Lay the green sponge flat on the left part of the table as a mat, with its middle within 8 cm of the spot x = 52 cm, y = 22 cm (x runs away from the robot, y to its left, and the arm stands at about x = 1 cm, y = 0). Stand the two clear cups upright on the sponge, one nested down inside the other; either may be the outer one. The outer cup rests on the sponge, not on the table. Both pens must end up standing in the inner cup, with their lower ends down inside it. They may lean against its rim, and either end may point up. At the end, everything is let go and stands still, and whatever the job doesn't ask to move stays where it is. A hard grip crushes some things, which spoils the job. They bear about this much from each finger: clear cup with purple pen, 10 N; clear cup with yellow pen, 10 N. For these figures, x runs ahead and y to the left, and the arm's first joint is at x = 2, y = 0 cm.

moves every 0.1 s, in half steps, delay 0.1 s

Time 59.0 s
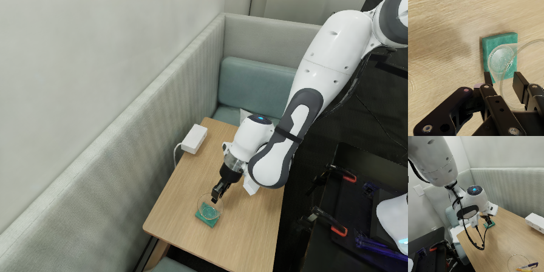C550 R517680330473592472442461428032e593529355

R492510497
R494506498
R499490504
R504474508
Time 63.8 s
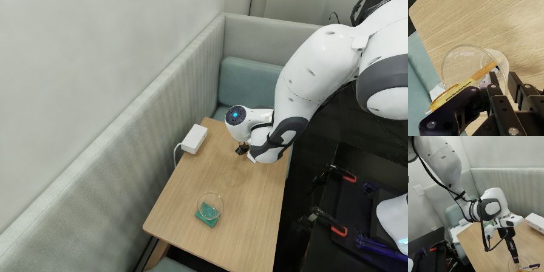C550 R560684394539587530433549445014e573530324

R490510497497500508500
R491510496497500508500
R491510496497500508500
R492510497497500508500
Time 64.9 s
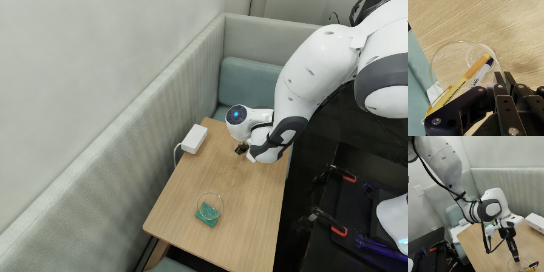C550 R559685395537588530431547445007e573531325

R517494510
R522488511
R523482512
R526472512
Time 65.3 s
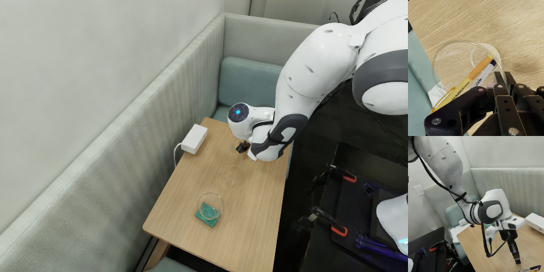C550 R561685397536589529430546445007e574531327

R526462512
R526450509
R522440507
R513430492
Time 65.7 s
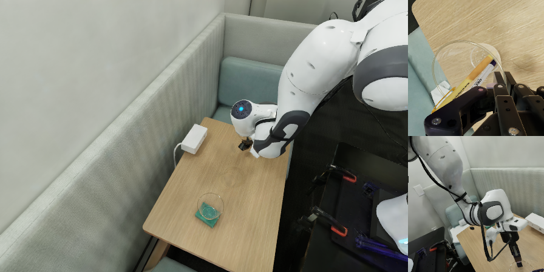C550 R564683400536588529431547445007e575529328

R504422481
R481424446496496502500
R461428415
R443434387
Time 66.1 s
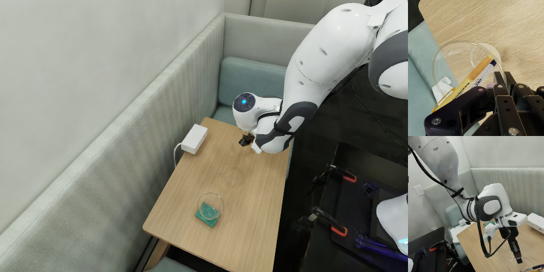C550 R561677399534589530430545445007e577524326

R435438368495500496500
R431442363494502498500
R433444364494504498500
R436446369494504498500
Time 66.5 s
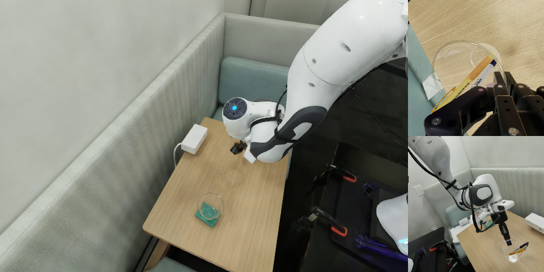C550 R549671382532590530431544442007e578517317

R437446372494506498500
R434448372496506499500
R430448374497504498500
R427450374497504498500
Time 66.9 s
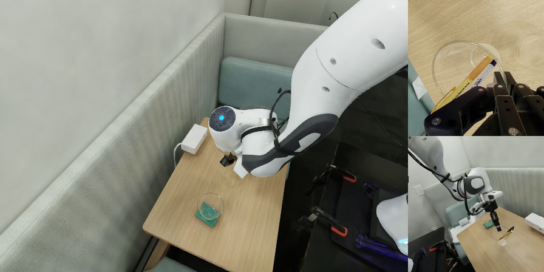C550 R537666365530591528430541442007e580513310

R427452374495504496500
R426452376495504496500
R427452377495504496500
R427454377497504498500
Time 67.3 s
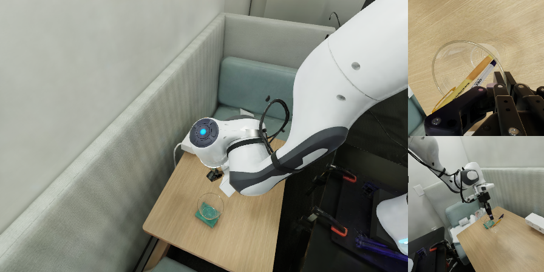C550 R522660345529592527429539441007e580512303

R427454377498504496500
R427456377498504496500
R425458378495504496500
R434482395496504495500
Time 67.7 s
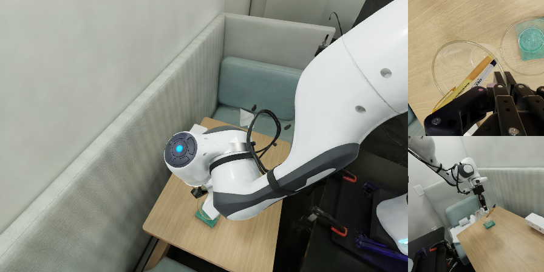C550 R511655329527593526429538441007e580512298

R445508411498504496500
R468532443499504494500
R485544466500504493500
R498534483499502492500
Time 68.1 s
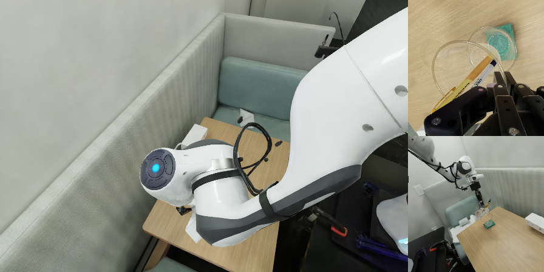C550 R503654318526593525428536441007e578515295

R503518490500502493500
R501504488499502494500
R501496488
R503492490
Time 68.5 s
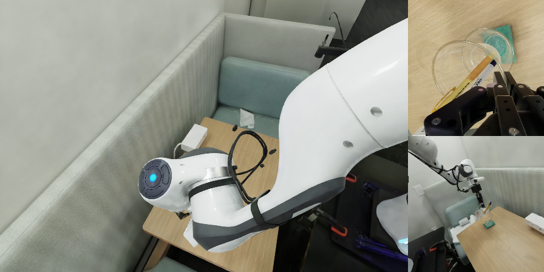C550 R502659317527593525428537441007e575519294

R506494489498502496500
R506494489499504494500
R508494489499504494500
R508494489499502494500
R508494489498502493500
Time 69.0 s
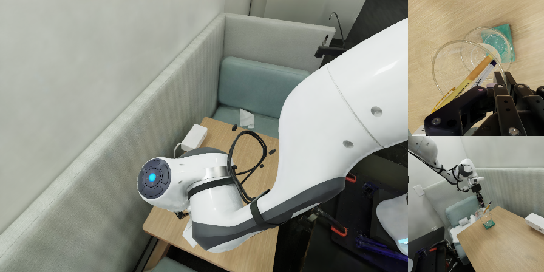C550 R502658317527593525428537441007e575519294

R508494489498502493500
R508494489498502493500
R508494489498502493500
R508494489498502493500
R506496489
R502498491
R502500494
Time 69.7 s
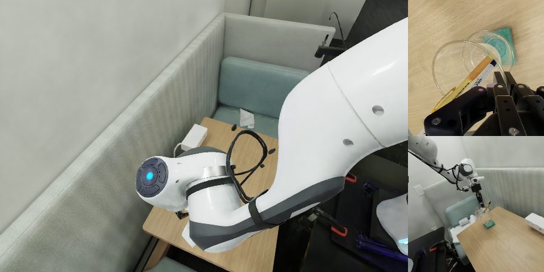C550 R503658316529593524428538442007e575519294

R501502496
hold
hold
hold
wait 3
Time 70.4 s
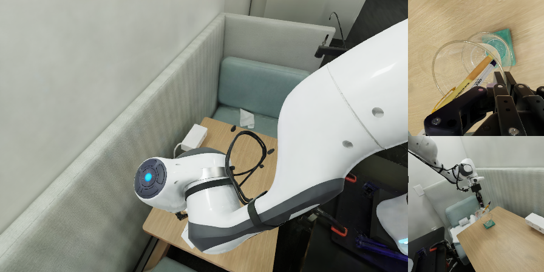C550 R503658316530592524428538442007e575519294

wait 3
R500498503
R501510506505500504500
R501520508507500508500
R503540510512500511500
R502560511514500515500
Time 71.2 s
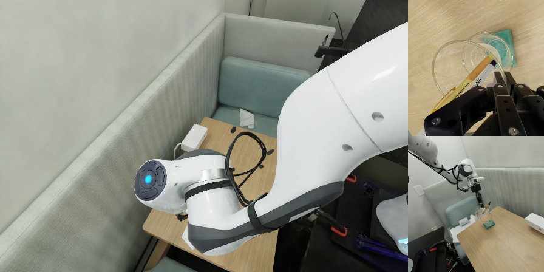C550 R503659316530592525429539441007e575520293

R503566510513500512500
R503566510510500510500
R500554507507500508500
R494544508506500509500
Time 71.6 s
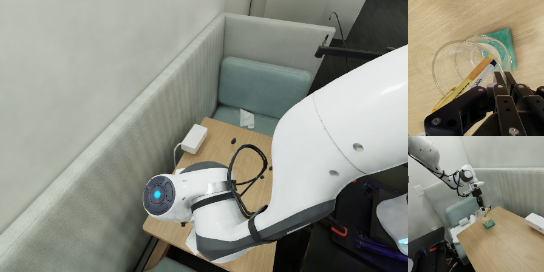C550 R504668316528592528428539443007e573524291

R490534507506500509500
R487530508504500508500
R488522506504500508500
R488514506504500508500
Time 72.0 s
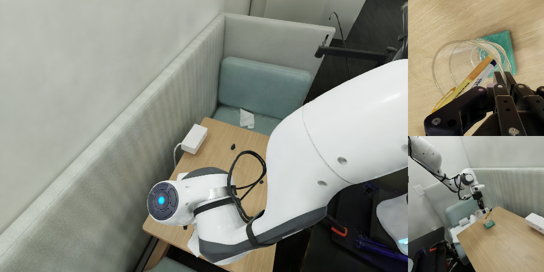C550 R505673316527592529427539443007e571527290

R488508506504500508515
R488504506504500508515
R488504506504500508512
R491504506502500507500
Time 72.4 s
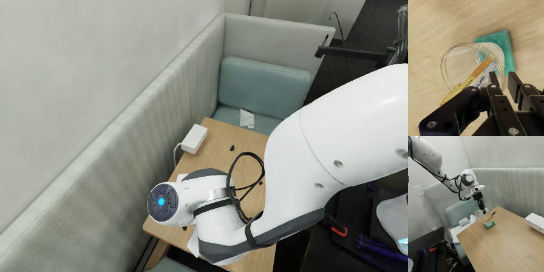C550 R504673317527592529427539443021e571528290

R491506506502500507500
R491506506502500507500
R491506506502500507500
R491506506502500507500
